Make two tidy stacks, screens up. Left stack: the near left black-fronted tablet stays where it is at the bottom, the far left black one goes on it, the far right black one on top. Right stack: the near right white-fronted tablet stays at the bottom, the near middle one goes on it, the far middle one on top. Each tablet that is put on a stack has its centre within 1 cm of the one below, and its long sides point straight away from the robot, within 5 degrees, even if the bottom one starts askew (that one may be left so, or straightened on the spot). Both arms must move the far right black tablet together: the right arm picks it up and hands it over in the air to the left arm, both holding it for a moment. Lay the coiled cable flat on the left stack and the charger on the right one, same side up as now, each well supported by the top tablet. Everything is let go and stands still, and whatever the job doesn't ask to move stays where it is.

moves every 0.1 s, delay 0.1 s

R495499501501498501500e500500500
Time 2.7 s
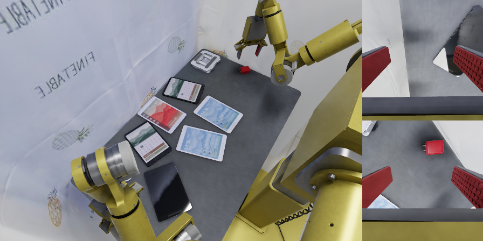C557 R580686464500600501598500520083e603655422 L459687289502600500559498581085e487657254

R481498503503493503500e500500502 L502500501
R463497503505487504500e500499504 L502500501
R445495498507482506500e500499505
R433495487507478508500e500499505
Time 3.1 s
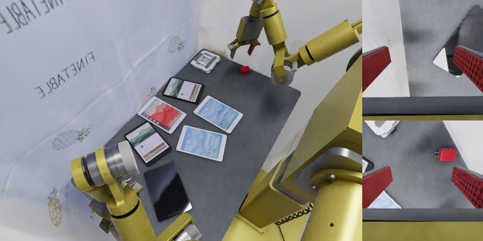C557 R568684464494600506594504533083e603654422 L459687289502600501559498581085e487657254

R426497471506474509500e500499506
R424501452504471508500e499499506
R430507433501470506500e498498506
R443514417498471505500e498498505
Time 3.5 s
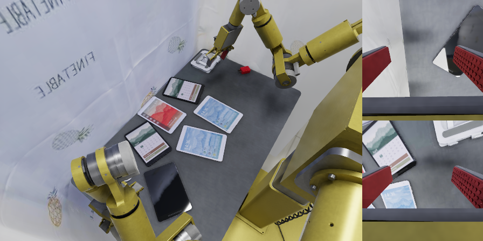C557 R536683448478597507573512567083e602653424 L459687289502600501559498581085e487657254

R460521407496472502500e499499504
R479527404494474499500e498499503
R495530408493478497500e499499502
R508530417493481495500e499499501
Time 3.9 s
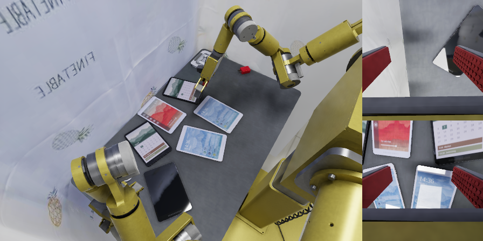C557 R521692409475596490542520589083e601653426 L459687289502600501559498581085e487657254

R516527432494485494500e499500501
R516521450495490495500e500500501
R512513472497494497500e501501501
R506506490e501501501
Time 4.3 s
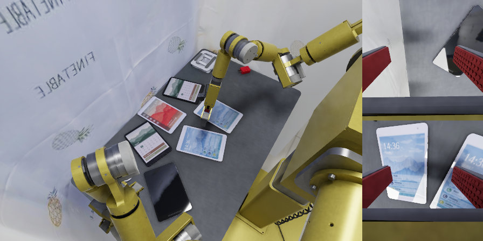C557 R526701383485596478526526593083e600652426 L459687289502600501559498581085e487657254

R502502498
hold
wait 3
L503504504e503502502
L512512516500497501500e510508507
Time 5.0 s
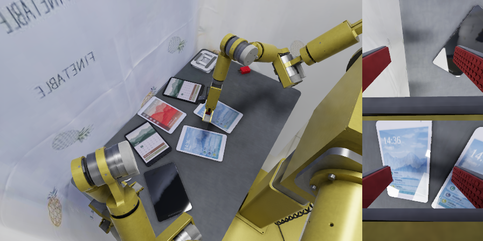C557 R526702382486596477525526593083e601652426 L459688289502600501559498581085e488658254

L524523532500494501500e520514513
L538531546500493501500e529519519
L551533557502492501500e538521523
L562530564505492501500e544521524
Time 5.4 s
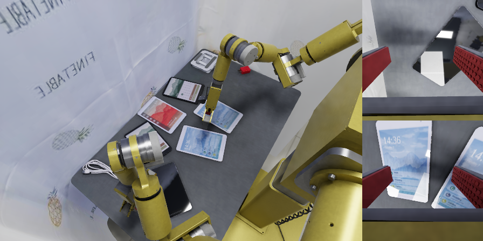C557 R526702382486596477525526593083e601652426 L471698305500600501550499587085e497664260

L570523568508491500500e549519524
L575514568511491499500e550516523
L573504563512491498500e548512520
L566496554512492497500e542507517
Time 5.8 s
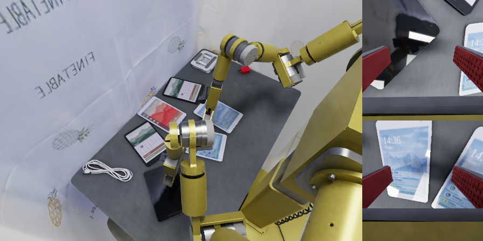C557 R526702382486596477525526593083e601652426 L499706333498599514536487592085e516671270

L552492541510494497500e532504512
L532493524506497498500e520502507
L512497509e508501503
L502500501
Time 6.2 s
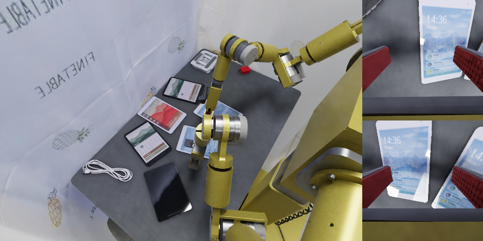C557 R526702382486596477525526593083e601652426 L517703348500597526529475593085e528673275

hold
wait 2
R500503501500500500487 L500503500500500500486
R501507502500500500487 L500506500500500500486
R501508503500500500477 L501507499500500500477
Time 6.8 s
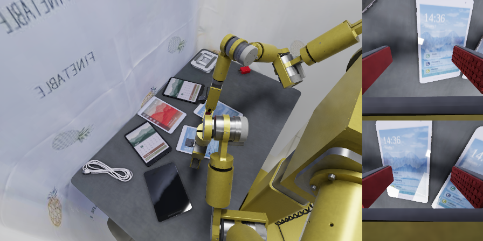C557 R527703382486596477525526593076e601653426 L517704349500596527528474592075e528673274

R501508503500500500488 L500507498500500500490e484502489
R502508503500500500481 L500508498500500500482e481501488
R502507503500500500488 L498507498500500501488
R501505502500500500492 L500504499500500500493
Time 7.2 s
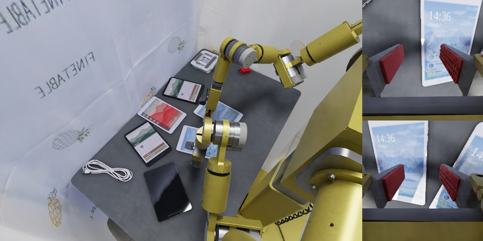C557 R527706383486596477525526593049e603654427 L517707348500596527528475593048e524674270

R500505502500500500488 L500504499500500500490
R501505502500500500489 L500505500500500500490e491500495
R501505502500500500491 L500505499500500500492e489499494
R501503501 L499503499
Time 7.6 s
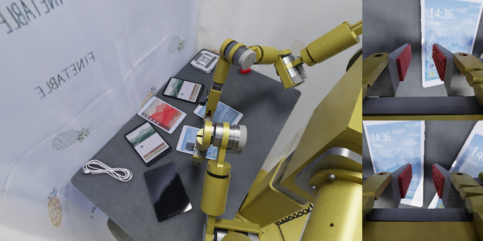C557 R527708384486596477525526593030e604655428 L518709348500596527528474593031e523674268

R500503500500500500494 L500503500500500500494
R500503499500500500494 L500503501500500500493
R500504500500500500494 L500503501500500500494
R500504500 L501503501
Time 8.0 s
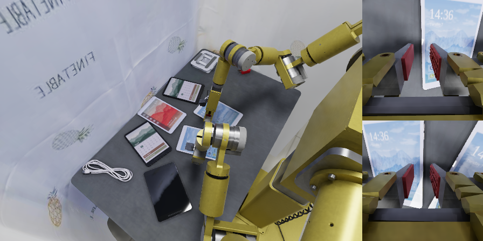C557 R528710384486596477525526593024e604656428 L517710348500596527528474592024e521674267

R500503500 L501503501
R500502499 L500503500e494499499
R500502499 L500502500e493498499
R500502499 L500502501
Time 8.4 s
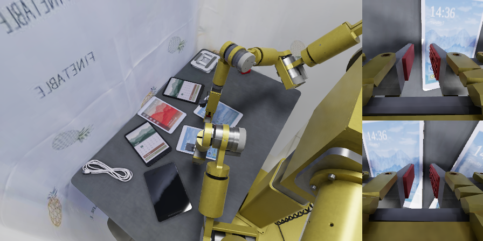C557 R528711383486596477525526593024e605656427 L518711348500596527528474592023e521675267

R499502499 L501502502
R499502498 L500502501
R499501498 L500502501
R500501499 L501502501
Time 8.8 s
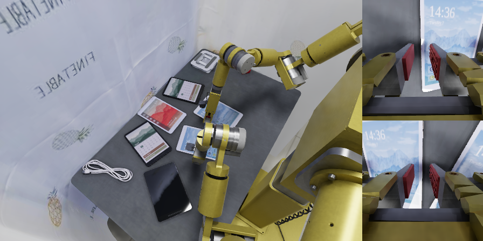C557 R527712383486596477525526593024e605657427 L518712349500596527528474592023e520674266

R500502499 L501502501
R499502498 L500502502
R499502498 L500502502
R500502499 L500502501
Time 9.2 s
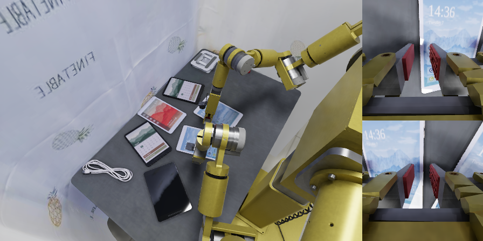C557 R527713383486596477525526593024e605657427 L518713350500596527528474592023e520674266

L501501500
hold
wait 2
R499502497 L500503503
R498505494 L501506505
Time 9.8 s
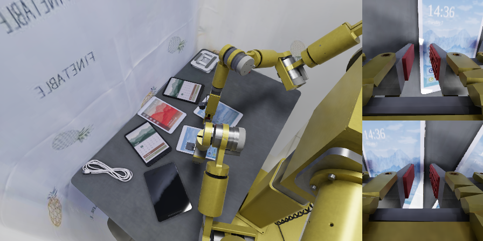C557 R527713382486596477525526593024e605657426 L518713350500596527528474592023e520674266

R498505494 L501506504
R499505495 L501505503
R499504496 L501504503
R500502497 L501503502
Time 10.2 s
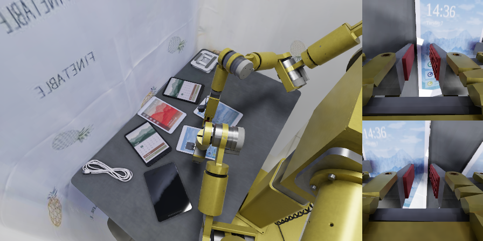C557 R526715380486596477525526593024e605657425 L518716352500596527528474592023e520674266

R500501497 L501501503
R499500497 L501500504
R499499496 L501499504
R499499496 L501499504
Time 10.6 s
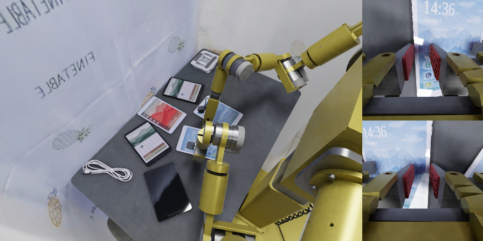C557 R526716379486596477525526593024e604657424 L519716352500596527528475593024e521674267

R498498495 L502498505
R498496494 L502496505
R499493495 L501493504
R499491497 L501491502e493495506
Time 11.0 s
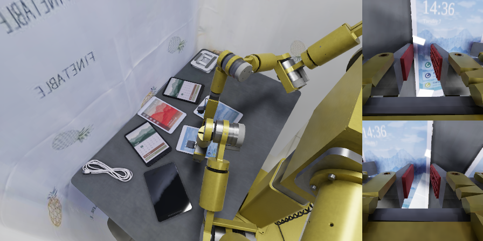C557 R526715379487597479526524594025e603657424 L519716353499597525528476593026e521674269

R499489497 L501488502e492494506
R499487497 L500487502
R499491498 L500492502
R499497498 L501497502
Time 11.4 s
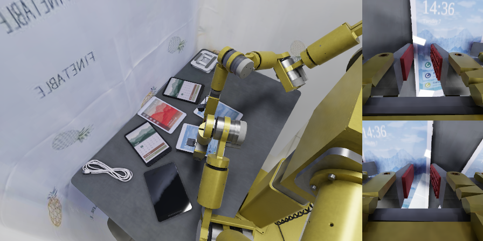C557 R526711379487597479526524594026e602655424 L519712353499597525528476593026e519672271

R500499497 L501499502
R500499497 L501499501
R499499497
R499499498 L500498502
R500499497 L500499502
R500499497 L501499502
R499499497
R499499497
R500499498
R500499497
R499499497
R503499502500502500500 L503498507501501499500
R506499507501503500500 L505498512502503499500
R507499509501504500500 L506498514503503499500
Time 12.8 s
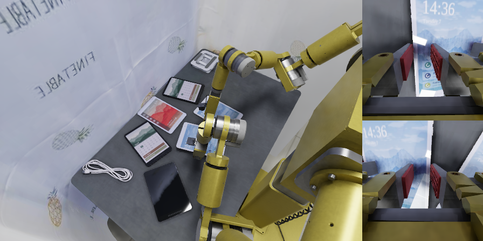C557 R527711381486597480527523593026e603656424 L519712354500597525529476592026e519672272

R508499509500504500500 L506498515503503499500
R508499509500504499500 L507498515502504499500
R507499509501504499500 L507497515502504499500e493495505
R507499509501504500504 L506497515503503499500e492495503
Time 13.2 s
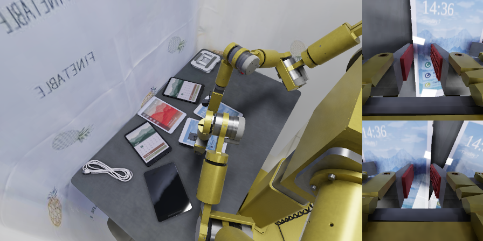C557 R531710385486597483533521592026e605657426 L521712360503596528534472590026e518671273

R507500509500503500500 L506498515503503499500
R507500509500503500500 L507498515503503499500
R508500509501504500500 L506498515503503499500
R508500509501504500500 L506499514502504499500
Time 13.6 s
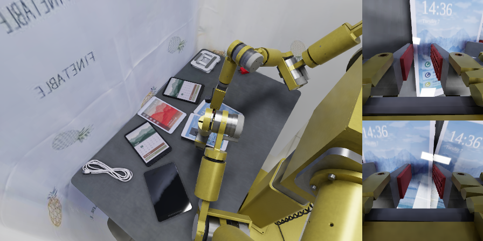C557 R534710390485598485537520591033e608659428 L524711366506595532538468587026e516669274

R507500509500504499500 L506498514502504499500
R507500509500504499500 L506498515503503499500
R507500510501504500500 L507499514503503498500e493495503
R507500509501503500500 L507498514502503498500e491494504
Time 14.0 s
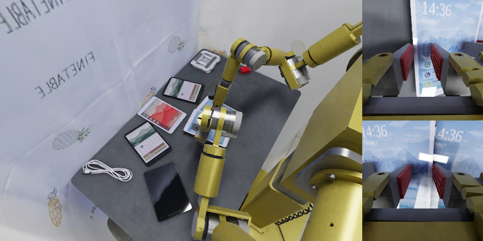C557 R537711395486598487543518589033e611660430 L526711371509593535543465583026e516668276

R507499509500503500500 L505498515502503499500
R506499509500504500500e506506497 L506498515503503499500
R506500509501504500500e506506496 L507498515503503499500
R507500508500504499504 L507498514502504498500
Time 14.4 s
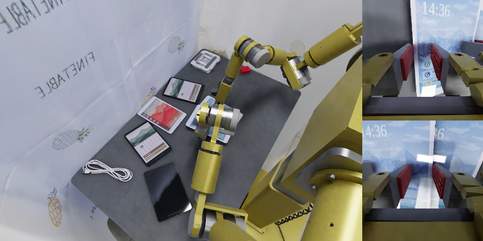C557 R541711400486598490547516587033e614662431 L528711377512592537546462580026e514666278

R507500509500504499500 L507498515502504498500
R506500509501503500500 L507498515502503499500
R507500509501503500500 L507498514502503499500e494494505
R507500510500503500500 L507498514503503498500e492494504
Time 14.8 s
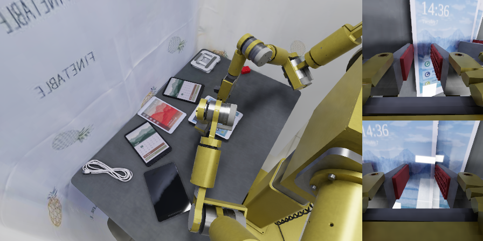C557 R544711404486599492551514585040e616663432 L531711382516591539550459576026e514664280

R506500510500503500500 L506498513503503498500
R507500510501503499508e505505497 L507499513502502498500
R507500510501503499500e505505496 L507499514502502499500
R506501509500503500500 L507499514502503499500
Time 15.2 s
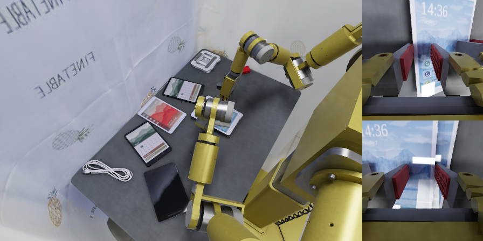C557 R547711409487599494555512583040e619664433 L533711388520589541552455573026e512662282

R506502510500503500500 L506499513502502498500
R506504509501502500514 L505502510e495496502
R505505508 L505505508502501499500e495498500
R503505505500500500495 L502505503
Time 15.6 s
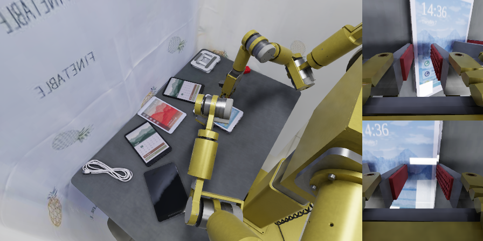C557 R550712413487599495558511581048e621666434 L535711393522587543553452570026e512661284

R502505503500500500487 L499505499
R502504502500500500489 L498504498
R502503503 L499503498
R503501504 L500501499500500500513
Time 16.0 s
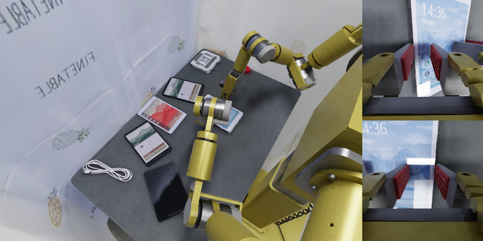C557 R550714415487599495558512581039e623666435 L535713393523587544554451569025e511661283

R504500505 L500499499500500500513
R503495504 L500494499500500500513
R502490503e496499497 L499489499500500500505
R501487502e493498496 L499486499
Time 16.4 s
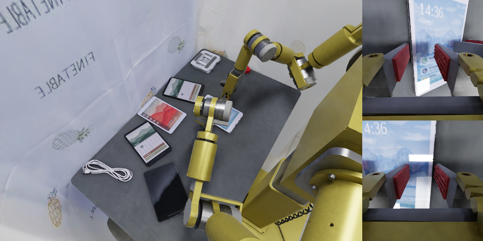C557 R552713415487599494557512581039e624666435 L536711393523587544553451569038e511661283

R500486501 L499486499
R500486501 L499486499
R500486501 L499486500
R500491500 L500491500
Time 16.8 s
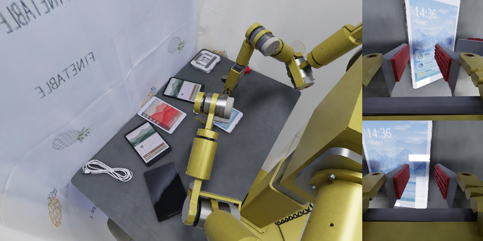C557 R552707416487599495557512581039e622665435 L536706392523587544554451568038e510660284

R499497500 L500497500e495497500
Le495497500
hold
hold
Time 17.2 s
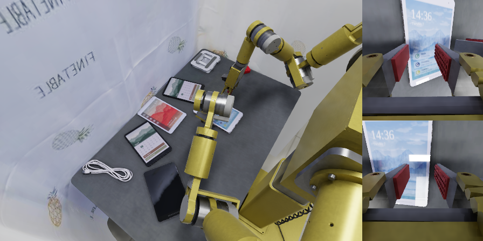C557 R552705416486599495557512581039e621665435 L536704393524586545553450568038e509658285

hold
L495502502e498498501
L480507507499498503500e494493504
L459512514499497507500e488486507
L440514518499497509500e483479509
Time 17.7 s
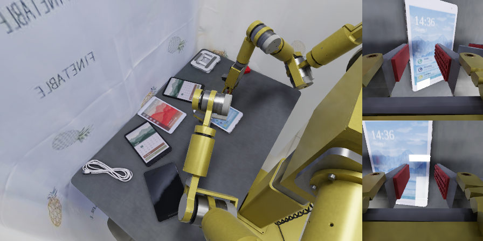C557 R552705416486599495557512581039e621665435 L530706395520587544554452569038e507656286

L424514518498495511500e480474510
L412511516498494513500e479470511
L405506512498494513500e479467510
L403501507498494512500e480467510
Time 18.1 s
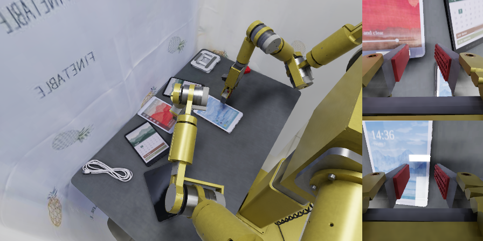C557 R552705416486599495557512581039e621665435 L498712402502590543556463574038e499646289

L409496502499494511500e483469508
L422492497499494510500e486473505
L439492495499496507500e490478504
L463494497499498504500e494486503
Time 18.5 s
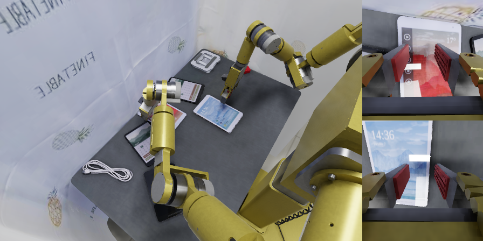C557 R552705416486599495557512581039e621665435 L462710402485590541555474579038e492634292

L486497499e498494501
L498498500
hold
hold
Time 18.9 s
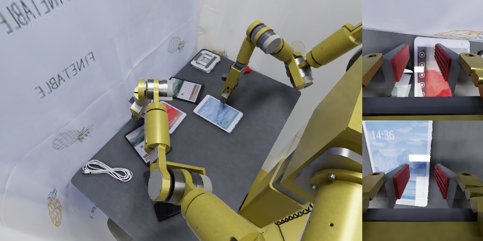C557 R552705416486599495557512581039e621665435 L455709401482590540554475580038e491631293

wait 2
L499504499500500500494
L498507498500500500494
L498508497500500500489
L499509497500500500494
L499509498500500500491
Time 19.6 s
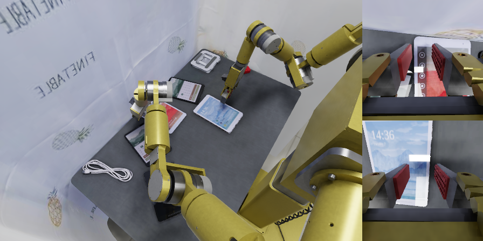C557 R552705416486599495557512581039e621665435 L455711401483590540554475580028e491632293

L499509498500500500495
L500507500
L501506501
L502504503
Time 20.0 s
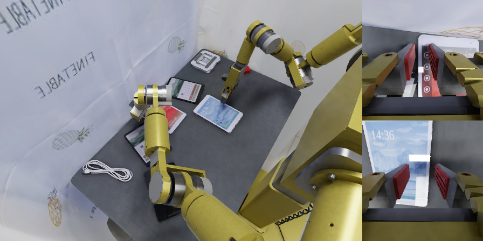C557 R552705416486599495557512581039e621665435 L454714401482590540554475580020e492633292

L504502505
L505501507500503500500
L505500508500505500500
L505500508500504500500
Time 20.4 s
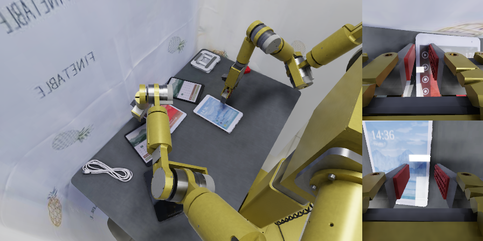C557 R552705416486599495557512581039e621665435 L455716403483590540557476579020e493632294

L505498507500503500500
L504497506500503500500
L504498505
L503498504500501500500
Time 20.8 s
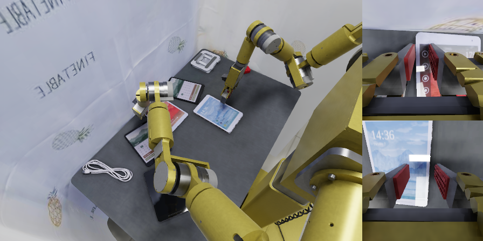C557 R552705416486599495557512581039e621665435 L457716405485590541561476576020e494629297

L501493502500501500511
L500488501500501500511
L500486501501500500517
L499486501501500500512
